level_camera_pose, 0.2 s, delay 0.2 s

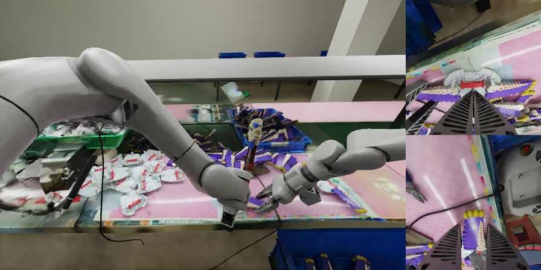R 215 598 404, -45 88 18, -33 3 -94, 56. L 119 586 435, 16 82 56, -93 -6 35, 0. Base. Camera 618, -1 54 84, 100 2 0
R554650351455588518467503406056 L530646359516582556407494535000 B500500500

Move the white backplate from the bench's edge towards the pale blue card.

R558643348456588517467502406058 L525642358513582555405494531000
